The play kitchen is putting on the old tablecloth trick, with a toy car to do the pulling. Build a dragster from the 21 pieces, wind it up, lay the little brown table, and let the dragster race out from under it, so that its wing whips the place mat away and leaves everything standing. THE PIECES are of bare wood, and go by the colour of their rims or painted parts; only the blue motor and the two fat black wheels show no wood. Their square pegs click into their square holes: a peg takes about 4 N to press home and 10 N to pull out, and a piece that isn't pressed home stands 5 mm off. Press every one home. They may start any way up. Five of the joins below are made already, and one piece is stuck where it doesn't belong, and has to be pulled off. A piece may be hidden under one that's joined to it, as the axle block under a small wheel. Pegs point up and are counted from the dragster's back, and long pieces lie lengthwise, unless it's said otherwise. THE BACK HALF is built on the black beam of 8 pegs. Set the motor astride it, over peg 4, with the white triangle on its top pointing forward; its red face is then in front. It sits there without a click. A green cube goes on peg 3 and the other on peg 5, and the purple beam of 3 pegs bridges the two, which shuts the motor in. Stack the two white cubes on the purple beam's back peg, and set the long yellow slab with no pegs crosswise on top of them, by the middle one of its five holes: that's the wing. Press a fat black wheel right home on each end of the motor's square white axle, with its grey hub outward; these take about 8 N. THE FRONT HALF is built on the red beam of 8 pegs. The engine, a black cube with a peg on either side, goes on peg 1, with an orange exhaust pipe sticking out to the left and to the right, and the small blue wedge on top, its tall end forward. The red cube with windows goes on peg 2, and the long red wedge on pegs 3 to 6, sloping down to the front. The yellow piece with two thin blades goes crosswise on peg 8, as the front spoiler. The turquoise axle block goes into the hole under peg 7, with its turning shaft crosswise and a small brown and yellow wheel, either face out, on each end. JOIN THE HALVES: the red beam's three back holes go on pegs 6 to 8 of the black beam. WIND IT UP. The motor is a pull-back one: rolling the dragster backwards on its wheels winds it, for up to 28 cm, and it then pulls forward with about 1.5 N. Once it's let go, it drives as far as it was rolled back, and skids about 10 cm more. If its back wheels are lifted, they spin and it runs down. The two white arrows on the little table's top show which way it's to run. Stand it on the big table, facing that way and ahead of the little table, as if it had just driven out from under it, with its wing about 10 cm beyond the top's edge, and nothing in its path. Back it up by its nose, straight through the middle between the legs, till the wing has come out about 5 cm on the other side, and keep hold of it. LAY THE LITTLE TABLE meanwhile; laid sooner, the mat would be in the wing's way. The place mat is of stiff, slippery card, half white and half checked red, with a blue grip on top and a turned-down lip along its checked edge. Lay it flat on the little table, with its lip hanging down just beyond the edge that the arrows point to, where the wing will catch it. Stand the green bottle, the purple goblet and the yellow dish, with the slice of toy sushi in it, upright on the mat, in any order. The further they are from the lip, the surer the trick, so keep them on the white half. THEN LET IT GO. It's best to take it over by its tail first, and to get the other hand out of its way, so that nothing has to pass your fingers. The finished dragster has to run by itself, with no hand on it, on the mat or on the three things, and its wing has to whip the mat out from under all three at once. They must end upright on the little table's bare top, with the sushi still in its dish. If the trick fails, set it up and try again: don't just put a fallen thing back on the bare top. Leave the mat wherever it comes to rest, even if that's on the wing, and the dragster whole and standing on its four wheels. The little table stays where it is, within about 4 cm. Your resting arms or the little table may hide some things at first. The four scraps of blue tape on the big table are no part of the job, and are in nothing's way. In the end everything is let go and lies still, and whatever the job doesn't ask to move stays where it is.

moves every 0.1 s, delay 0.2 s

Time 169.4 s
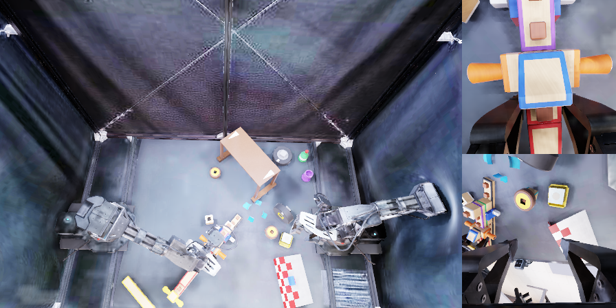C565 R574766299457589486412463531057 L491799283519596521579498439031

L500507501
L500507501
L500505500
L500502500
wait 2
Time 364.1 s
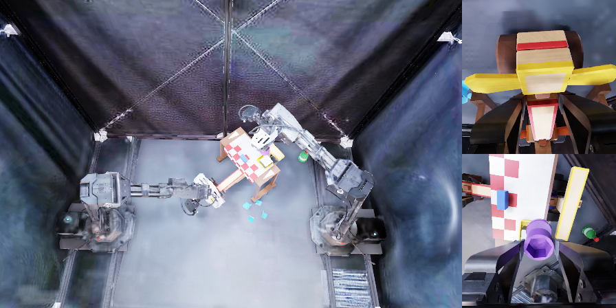C565 R539743378504600495436499423035 L498797352539586533434500576031

R490515507
R496513503
R499509500
R500504500
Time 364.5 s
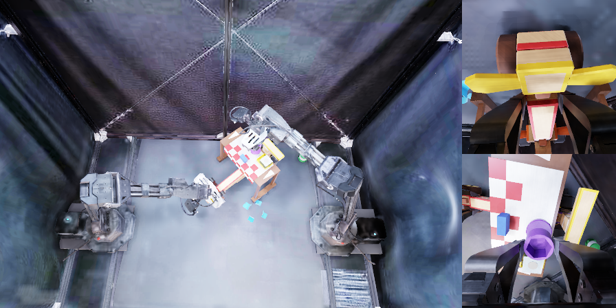C565 R534750381503600496436498423035 L498797352539586533434500576031

hold
hold
hold
hold
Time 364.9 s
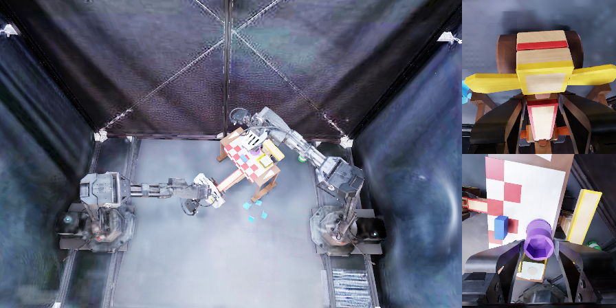C565 R534752381502600496436498423035 L498797352539586533434500576031

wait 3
R500499499500499500527
R500499499500499500527
R499498499500499501518
R500497499
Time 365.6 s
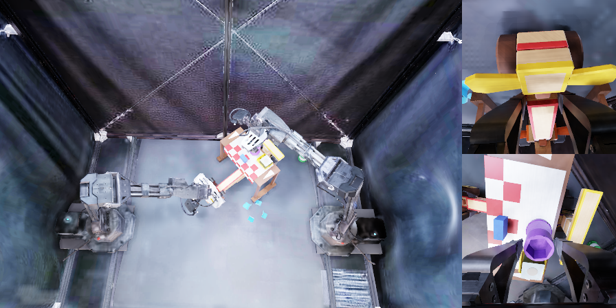C565 R534753381503600496436498423050 L498797352539586533434500576031

R500497499
R500496500
R500496500
R500496500
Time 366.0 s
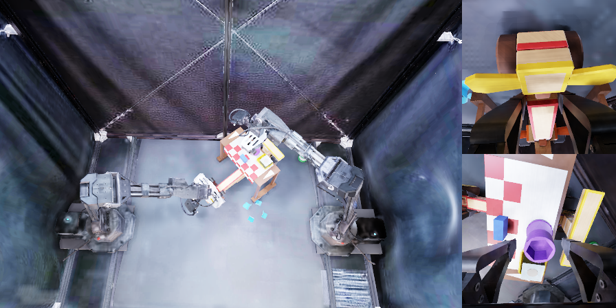C565 R534753381503600495437498422060 L498797352539586533434500576031

R500496500
R500496500
R500496500
R500494500
R500492501
R500483501
R500475501
R507473502501503500500
R514477503501504499500
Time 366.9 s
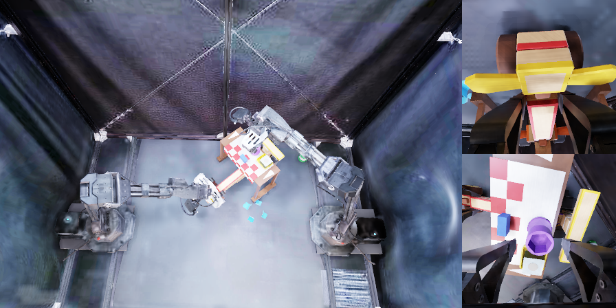C565 R534748381502600496437498422060 L498797352539586533434500576031

R532485507502510500500
R547489512504515502500
R560501514505519503500
R564512514505521503500
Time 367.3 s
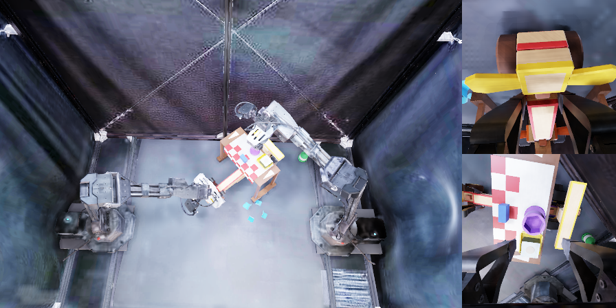C565 R541740381501600498433499426060 L498797352539586533434500576031

R565521510505521502500
R564527507505521502500
R564535504506521502500
R563541501506521502500
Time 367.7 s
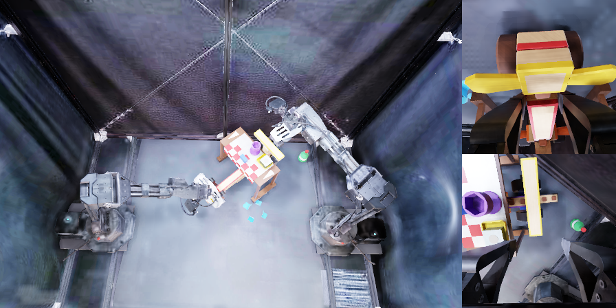C565 R563742384496600505417500444060 L498797352539586533434500576031

R561548498506521501500
R559553495505521501500
R553558495504519501500
R548562497504518501500
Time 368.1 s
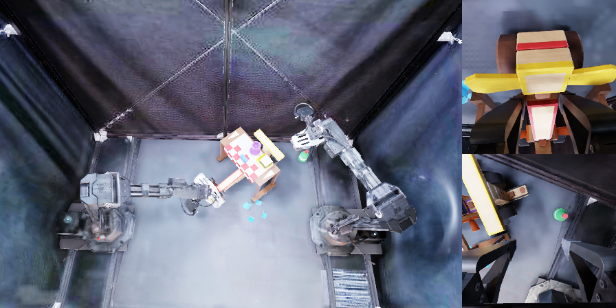C565 R585754383495599515406500466060 L498797352539586533434500576031

R530561510502513501500
R513559521501508500500
R502549523499504500500
R498541519497502499500
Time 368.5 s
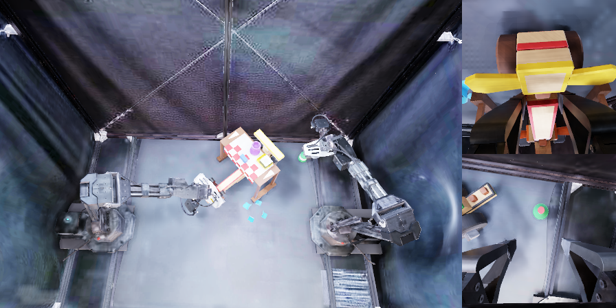C565 R598772384496597523401499483060 L498797352539586533434500576031

R500528510497501499500
R501519504497501499500
R502513501
R503512499497501499500
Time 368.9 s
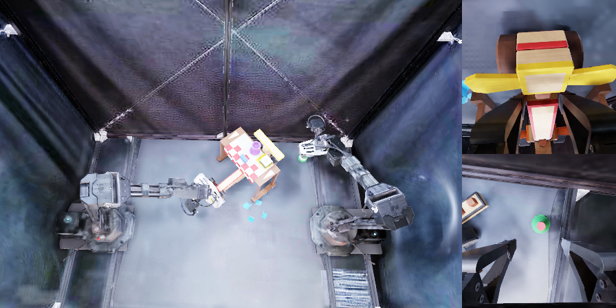C565 R597781390495597524401499485060 L498797352539586533434500576031

R503511499497501499500
R503511499497501499500
R503508498
R501505499
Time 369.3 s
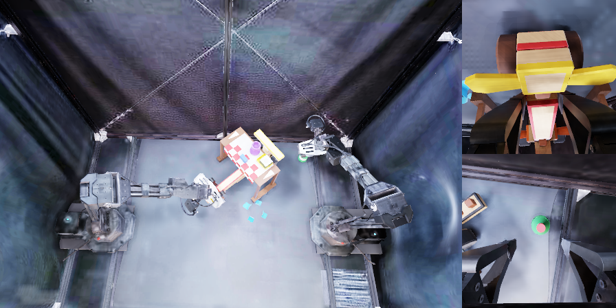C565 R597783391496597523401499485060 L498797352539586533434500576031

R500503499
R500502499
hold
hold
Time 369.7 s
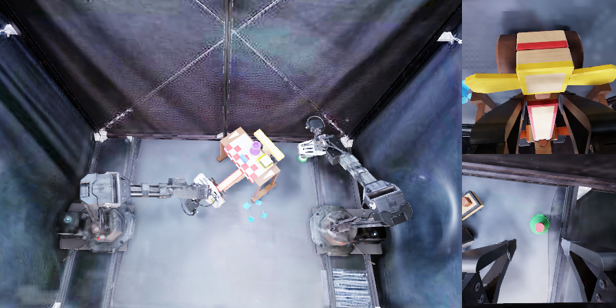C565 R598784390496598522401499485060 L498797352539586533434500576031

hold
R500503501
R500505501
R500512503
R500518505
R501522507
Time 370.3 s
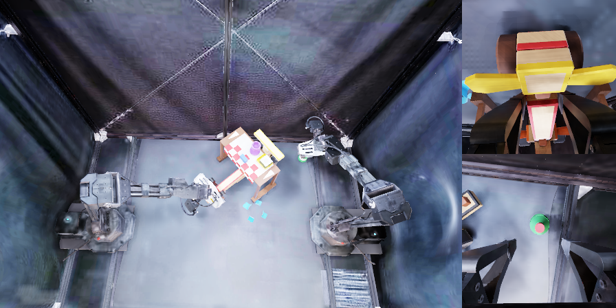C565 R598786391496598521401499485060 L498797352539586533434500576031

R501524507
R501524507
R501523507
R501518505
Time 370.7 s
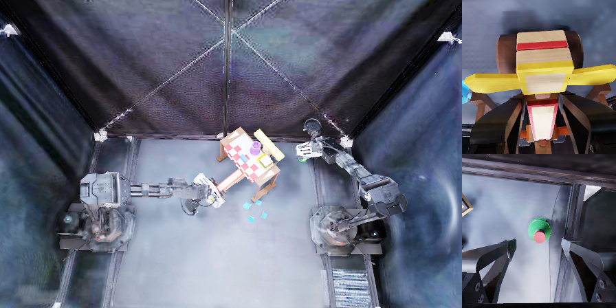C565 R598794393496598521401499485060 L498797352539586533434500576031

R501514504
R501508502
R500503502
hold
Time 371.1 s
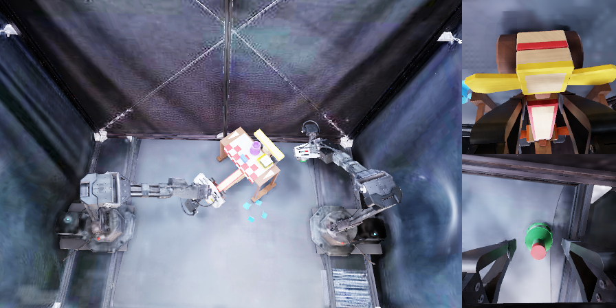C565 R598800394496598521401499485060 L498797352539586533434500576031

hold
hold
hold
R501499500500500499462
R501499500500500499462
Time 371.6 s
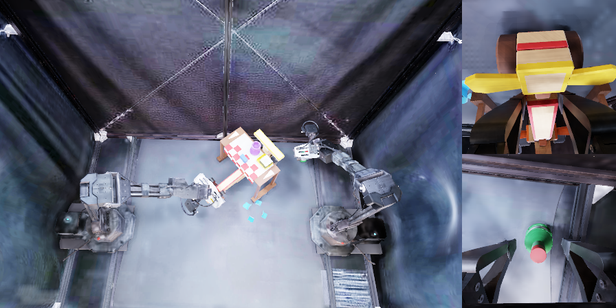C565 R598800394496598521401499485060 L498797352539586533434500576031

R500499500500500499475
R499499500500500500488
R499499500500500500488
R499499500500500500488
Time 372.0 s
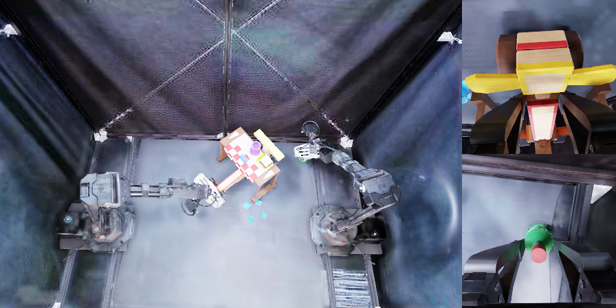C565 R598800394497598521401500486035 L498797352539586533434500576031

hold
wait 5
R500496501
R500492501
R500483499
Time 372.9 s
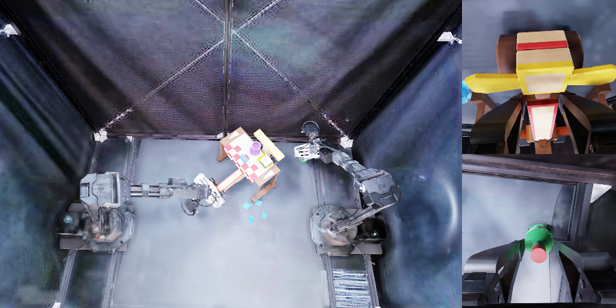C565 R598800394497598521401500486035 L498797352539586533434500576031

R500474498
R504469487
R507467476
R512467464
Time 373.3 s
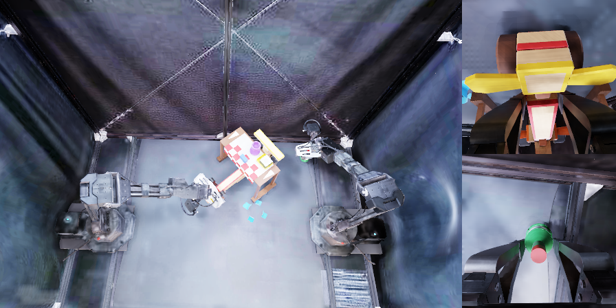C565 R599793392498598521401500487035 L498797352539586533434500576031

R515471455500500499490
R515471455
R513472458
R500466472499496499490
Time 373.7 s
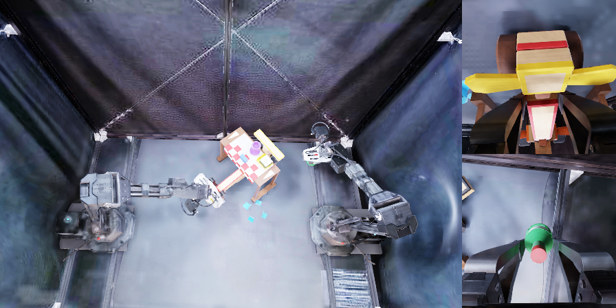C565 R603782381497597523401500487035 L498797352539586533434500576031

R489460484499492499490
R475453499499488500490
R468449508499486500490
R461451513499485500490
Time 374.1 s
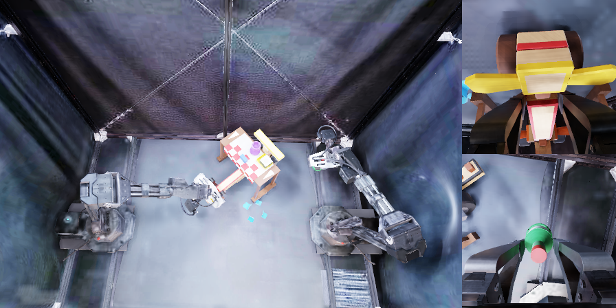C565 R603769372498597522402502482035 L498797352539586533434500576031

R457453514499485500490
R454457516499484500490
R451461516499484500490
R447465517499484501490
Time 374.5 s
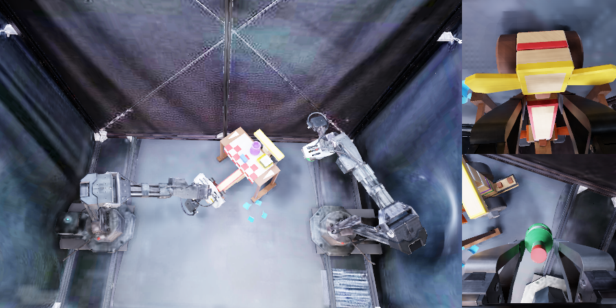C565 R590752376494598521406502466035 L498797352539586533434500576031

R445469516499484501490
R442473515499484501490
R440477515499484500490
R437483513500484500490
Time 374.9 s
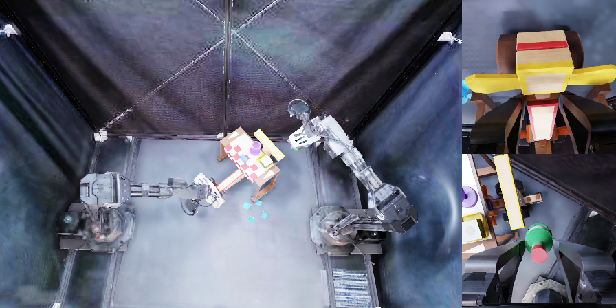C565 R572739382490598518414501449035 L498797352539586533434500576031

R436487512500484501490
R436492511500485501490
R437495510500486501490
R442501510500488501490
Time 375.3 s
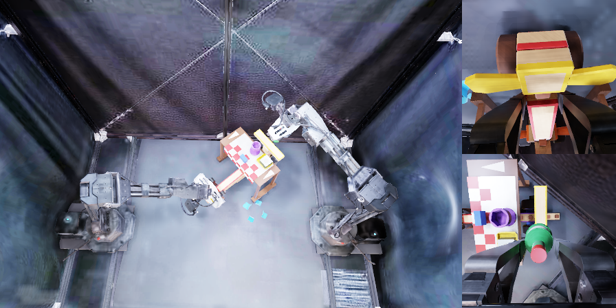C565 R548733387486598515426500433035 L498797352539586533434500576031

R445505510500489501490
R458512509500492501490
R470516507500495501490
R484520505
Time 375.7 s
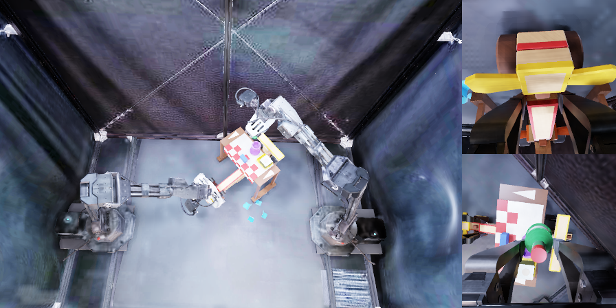C565 R529736391485598512435500424035 L498797352539586533434500576031

R491522503
R496526501
R499524499
R500517497
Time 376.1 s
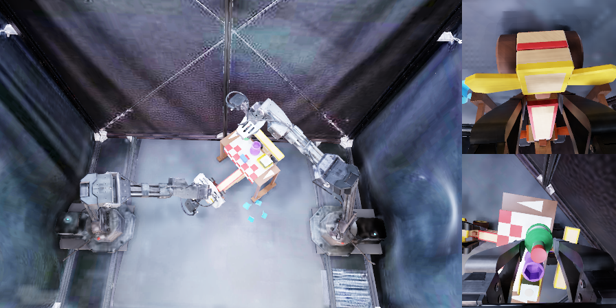C565 R525744393485598512436500423035 L498797352539586533434500576031

R500511497
R500506497
R500503497
R500501497
